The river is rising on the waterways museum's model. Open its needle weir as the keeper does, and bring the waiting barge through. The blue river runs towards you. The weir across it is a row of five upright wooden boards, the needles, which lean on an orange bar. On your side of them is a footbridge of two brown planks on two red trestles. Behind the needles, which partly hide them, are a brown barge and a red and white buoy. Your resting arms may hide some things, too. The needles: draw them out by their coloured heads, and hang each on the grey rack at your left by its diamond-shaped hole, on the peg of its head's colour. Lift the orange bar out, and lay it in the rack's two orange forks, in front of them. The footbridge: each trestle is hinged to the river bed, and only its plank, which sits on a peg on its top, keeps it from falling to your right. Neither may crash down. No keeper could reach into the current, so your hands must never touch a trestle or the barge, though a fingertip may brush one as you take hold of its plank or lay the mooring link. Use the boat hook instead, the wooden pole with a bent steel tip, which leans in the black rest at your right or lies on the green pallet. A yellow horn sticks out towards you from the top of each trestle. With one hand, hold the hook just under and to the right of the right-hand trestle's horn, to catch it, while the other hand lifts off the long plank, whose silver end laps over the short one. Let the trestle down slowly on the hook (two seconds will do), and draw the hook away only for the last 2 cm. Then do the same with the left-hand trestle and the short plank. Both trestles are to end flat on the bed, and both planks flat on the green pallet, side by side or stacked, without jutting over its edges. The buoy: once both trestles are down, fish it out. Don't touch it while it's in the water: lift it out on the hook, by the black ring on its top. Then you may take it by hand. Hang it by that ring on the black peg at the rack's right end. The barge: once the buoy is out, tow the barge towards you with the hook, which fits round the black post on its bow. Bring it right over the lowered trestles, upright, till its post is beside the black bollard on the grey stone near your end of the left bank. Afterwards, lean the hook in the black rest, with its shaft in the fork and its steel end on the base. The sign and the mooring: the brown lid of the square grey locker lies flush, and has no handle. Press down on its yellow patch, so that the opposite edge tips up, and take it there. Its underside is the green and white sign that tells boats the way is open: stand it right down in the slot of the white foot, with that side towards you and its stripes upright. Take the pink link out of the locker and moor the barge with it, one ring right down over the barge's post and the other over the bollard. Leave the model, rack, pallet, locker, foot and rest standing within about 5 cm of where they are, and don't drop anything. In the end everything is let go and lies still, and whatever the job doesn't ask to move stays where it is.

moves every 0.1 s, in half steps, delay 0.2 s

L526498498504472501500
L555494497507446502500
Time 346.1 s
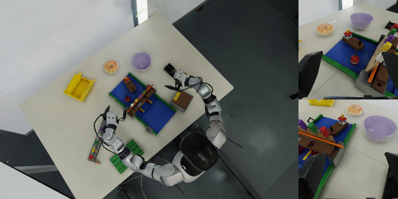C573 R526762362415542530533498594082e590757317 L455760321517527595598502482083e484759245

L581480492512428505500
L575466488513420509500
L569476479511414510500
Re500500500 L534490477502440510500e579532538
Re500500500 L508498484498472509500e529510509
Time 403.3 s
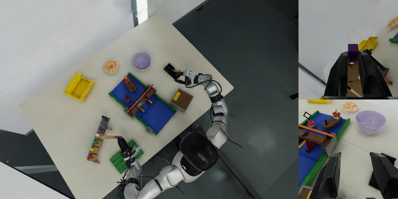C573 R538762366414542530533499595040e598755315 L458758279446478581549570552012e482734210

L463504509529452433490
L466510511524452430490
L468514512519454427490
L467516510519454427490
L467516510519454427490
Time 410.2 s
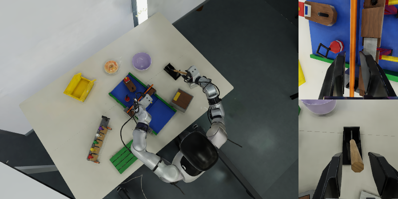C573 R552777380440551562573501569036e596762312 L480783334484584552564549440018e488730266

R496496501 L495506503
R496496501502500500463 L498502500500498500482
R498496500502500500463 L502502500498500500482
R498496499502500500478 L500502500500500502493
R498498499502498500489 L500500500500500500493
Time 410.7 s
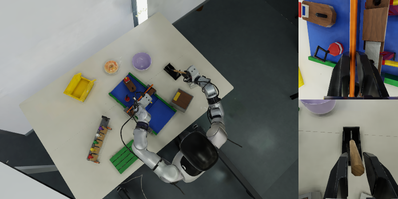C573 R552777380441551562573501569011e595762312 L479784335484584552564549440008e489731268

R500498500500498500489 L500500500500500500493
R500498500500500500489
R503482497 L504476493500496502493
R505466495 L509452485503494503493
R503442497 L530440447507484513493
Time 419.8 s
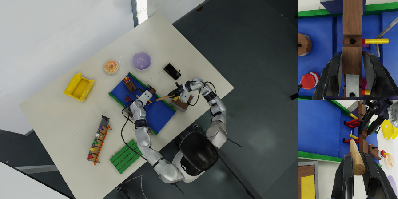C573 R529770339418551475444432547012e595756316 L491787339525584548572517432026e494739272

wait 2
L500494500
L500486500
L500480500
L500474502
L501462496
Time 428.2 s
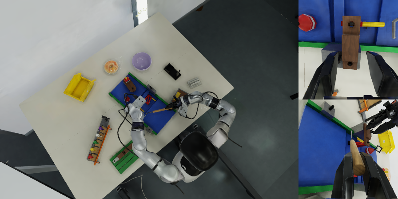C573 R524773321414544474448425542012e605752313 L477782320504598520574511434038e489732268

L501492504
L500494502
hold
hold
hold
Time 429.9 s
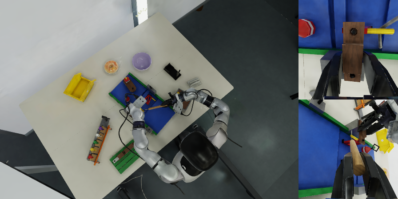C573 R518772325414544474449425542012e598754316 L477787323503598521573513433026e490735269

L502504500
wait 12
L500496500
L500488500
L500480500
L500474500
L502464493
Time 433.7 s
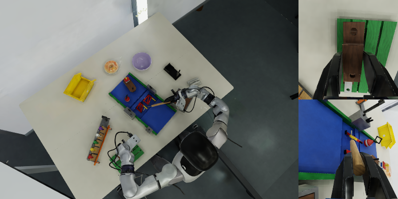C573 R523776331414544474449426543012e597755316 L470788264512599512567501426026e480725217

R506512507 L498518424497508495490
R505514505 L498510451497504497490
R505512505 L501504477
R505512503 L500502494
R505512503 L498502492
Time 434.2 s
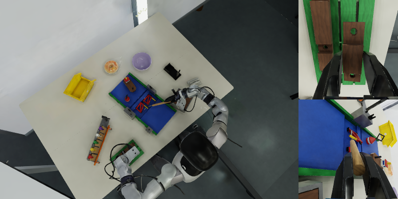C573 R524779332414545474448426543012e597756315 L470791252515598511563499423026e485722210

R502508501 L498500492
R502504501 L500500492
R509500494 L500500494
R515500486
R520498483
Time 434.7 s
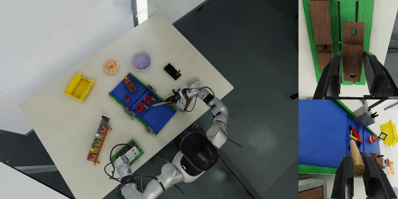C573 R525781332414544474448426542012e597756315 L470791251515598511564499423026e485722210

R521494486
R521494486
R521494485
R514496490
R506496499
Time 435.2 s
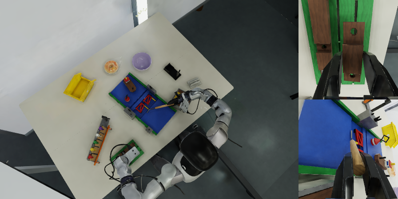C573 R529781327415544473448426542012e602756313 L470791251515598510564499423026e485722209

R503496503
R503498503
R503498503
R503498505
R503498503
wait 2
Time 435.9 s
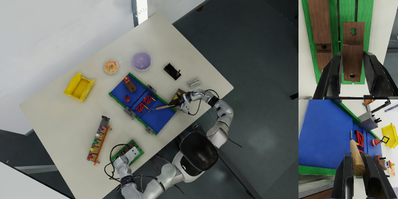C573 R530780327414544473449425542012e603755312 L470791251515598510564499423026e485722209

hold
hold
L500514500502500501490
L500530500
L502536500503500503490
L500534502
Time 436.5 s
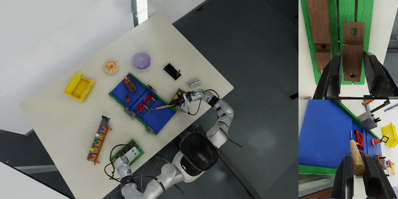C573 R530780328414544474449425543012e603755312 L470793251514598511565499424026e484723210

L500528500
L502524501
L500514500502502501514
L502508500502502500514
L502504500500502500509
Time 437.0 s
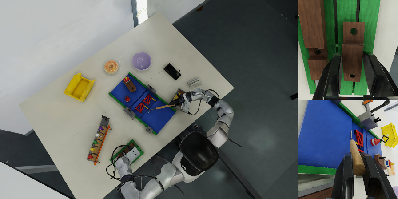C573 R530780328414544474449425543012e603755312 L470798251513598512565501424029e483724211

hold
hold
hold
R501474496494504500490 L498476500502500500500
R503448489489508499490 L496448499504498499500
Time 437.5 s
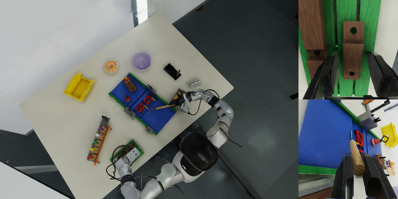C573 R530780328414544474449425543012e604754312 L470798251513598512564501424038e484724210

R484450496466522496490 L492438527524478498506
R463464507447534495490 L496446557542460496506
R451478520435542494490 L494456576554446495507
R453486520430542491490 L489458579558442494500
R453488520430542491490 L489460579560442493505
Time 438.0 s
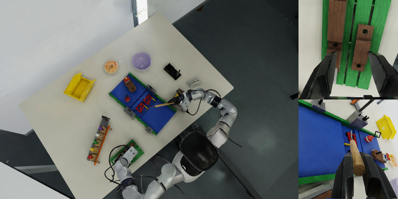C573 R526771329411540480458441569012e605751313 L467788257507594533578516439045e487721207

R455490517432542490490 L488462577560440493500
R459492516438538491490 L486460578560440493500
R464494513442534490490 L486458578560440493500
R463492515440536490490 L486458578560440493500
R459490518436540491490 L488460577560442491500
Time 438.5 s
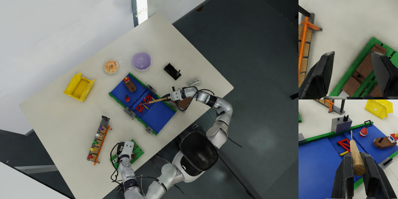C573 R516768334408538490483485597012e599751317 L463780274484570570595531490049e487721208

R456486523434544490490 L485458574560442493500
R458488523431544488490 L482460570560440493500
R460490520436540489490 L481458566558438494500
R461494518438538491490 L479456565558438494500
R468514514459524494490 L478458553552446495500
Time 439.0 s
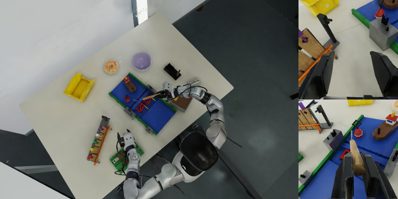C573 R506765340409542502517533593012e588752320 L461772292453536580588520543049e480728216

R474534511479512497490 L476458543547452499500
R483528506494504500490e480516493 L481468523530472503500
R488512501 L488476511516488504500e500520510
R494500500 L492484502505496503500
R496496499 L501484506
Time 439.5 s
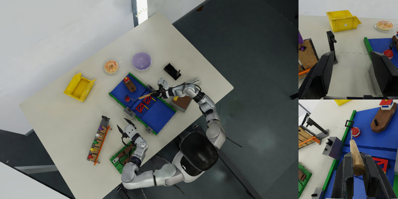C573 R502769342411545504529550581012e580754320 L458768300430517570571503570049e476739229

R493496498 L504484507
R493496496 L504488507
R495496495 L503492503
R495494497 L503494503
R495494497 L502498501
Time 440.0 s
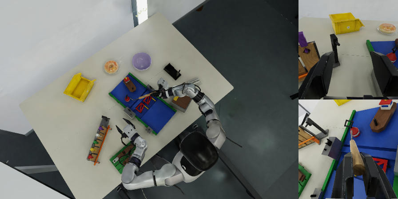C573 R502769342411545504529550582012e579754320 L458767301430516570571503570049e476740229

hold
hold
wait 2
R489496505
R477492508500496502490
R472492513
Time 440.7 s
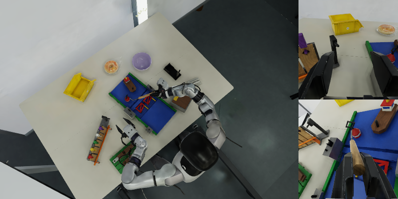C573 R500768342410544503527549583012e577753320 L458766301430516570571502570049e476740229

R474496519
R474498519
R474498519
R484500512
R496504507
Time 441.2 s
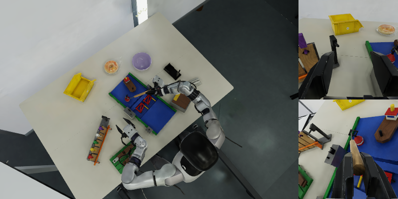C573 R494766345410544502526549583012e572750321 L458766301430516570571502570049e476740229

R501492504 L503508522
R500482502 L508516541
R502470501499504502490 L508520556
R507460502493506506490 L501518555
R510444500487508514490 L500514549
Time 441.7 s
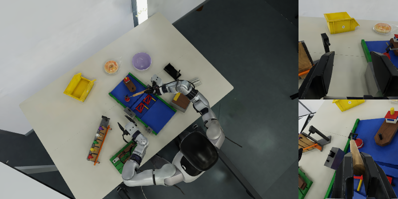C573 R493764345410544503527549583012e571748322 L461769307432516571573502569049e476743234

R512432497482510519490 L496512540
R506440474476514527490 L493506522
R501456454470516530490 L492500508
R493466438471516532490 L492496500
R488464435473518533490 L496494501
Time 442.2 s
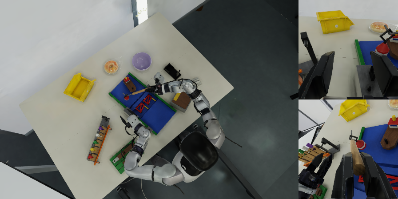C573 R494756341406534505528564572012e571753319 L462772315431516571572503570049e478747242

R488472435475516531490e473578433 L496494501
R489478439476516529490e467572424 L496496501
R493486454482514521490 L496498501
R500498473489514513490 L496498501
R495504472490510511490
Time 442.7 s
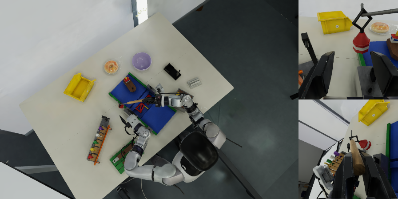C573 R491751327402515511518582554012e568769306 L462772315431516570572503570049e478747242

R492508467490508509490
R493506473495504505490
R496502483
R497504488
R497504488
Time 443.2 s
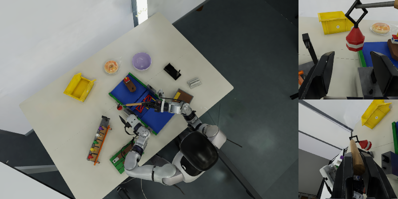C573 R490751323402509518517586549012e566774299 L461772315430516570571503570049e478747243

R497504488
R497504488
R498504490
R499502494
hold
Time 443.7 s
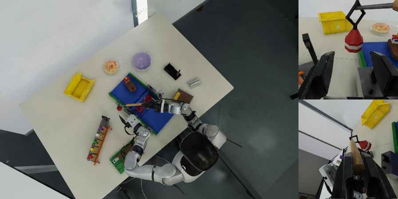C573 R490752322402509517517586549012e566774298 L461772315430516570571503570049e478747243

hold
hold
hold
hold
hold
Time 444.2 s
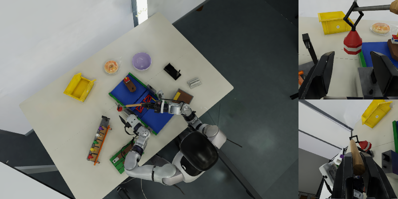C573 R490752322402509517516586549012e567774298 L461772315430516570571503570049e478747243

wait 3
L488502511500508500500
L477502524502516500500
L470502528502514500500
L469502524500508502500
L474502521500502502493
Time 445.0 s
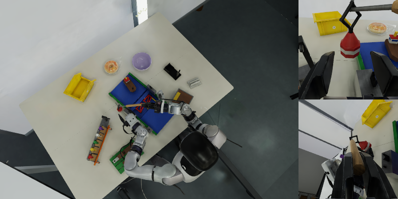C573 R490752322402509517516586549012e567774298 L459773319436516575576502565049e478747243

L478506520500502500493
L484504512
L489500505
L494498500500498500478
L498498500500500500478
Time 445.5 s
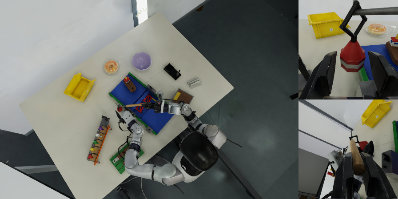C573 R490752322402509517516586549012e567774298 L455773322437515576577502564043e478747245

L498498500500500500489
L500498500500500500493
L498498500500498500492
L500498500500498500492
hold
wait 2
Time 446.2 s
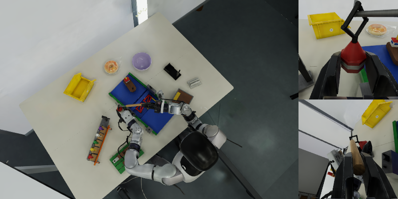C573 R490752322402509517516586549012e567773300 L455773322437515576577502564029e478747245

hold
R499504521500478500490 L500498500
R500508543502456500490 L500496500
R512516549500444500490
R525526541494444500490
R543526533494458500490 L498498499
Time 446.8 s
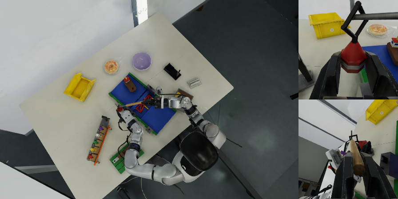C573 R490753327400509496506584554012e569767308 L455773322436516576577502564029e478747245

R556526527495472497490 L496498499
R560518533518482498490 L492510475501484487490
R555506540541486500490 L486522452504470474490
R532502539564488501490 L485530432505458462490
R511502534577486504490 L486534425506454459490
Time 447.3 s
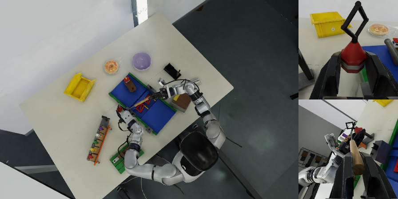C573 R502758334405512473493580559012e575755319 L454774319432519571572497570029e478748244

R497500530585484504490 L482538436507460463490
R498502533589486503490 L477542450506466468490
R498500535590486505490 L472542478503478481490
R499496537590486505490 L470542497502488491490
R499494539590486505490 L481530505e511530503
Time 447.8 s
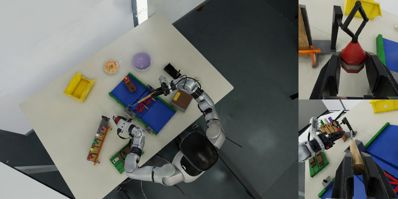C573 R502760339408527471482534592012e577750322 L450782307422536551546479586029e479751240

R500496541592486504490 L489516499e509524496
R499494539592486506490 L496500501
R500492541592486506490 L499494504
R498490542590486506490
R498490544590486506490
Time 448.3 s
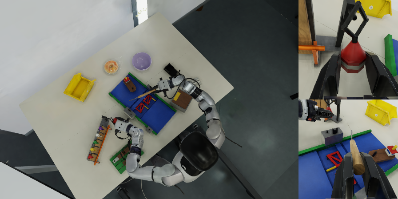C573 R502763344411542480467472590012e577748322 L447786307421537549543477587029e480754241

R498488542590486506490
R500488541590486506490
R500490541588486505490
R499492539584486506490 Le505512495
R500510535557492506490 Le505512495
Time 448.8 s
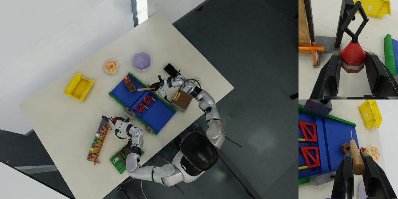C573 R501765351412547499457421544012e576747323 L447786307421536549544478587029e480755241

R502530533534496504490
R502518526516502504490 L498494500
R502502518507502502490
R501484514503504505490
R501484514503504505490
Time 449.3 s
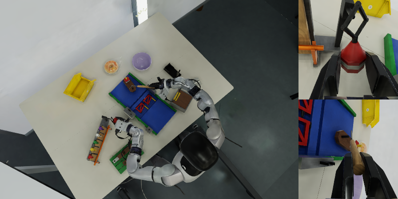C573 R500770354412547503455414526012e575746323 L447786307421536549544478587029e481756240

R499482513503504505490
R501484514503504505490
R501484514
R500486510
R499490504
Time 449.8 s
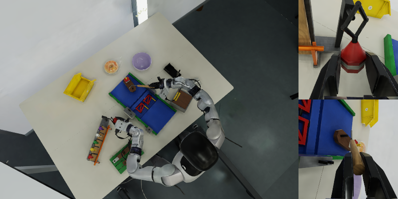C573 R501769355411546505457413525012e575746323 L447786307421536549544478587029e481756240

R500496500
hold
hold
hold
hold
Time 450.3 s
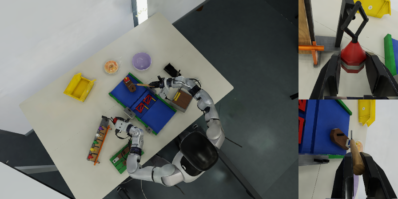C573 R500768355411545505458413525012e575746323 L447786307421536549544478587029e481756240

R502518500 L486504503499502502490
R501536498 L473506509
R502546491 L465510509499502504490
R502550483 L465508509499500504490
R506532476 L471512507
R509516471496496499490 L479516505499500502490
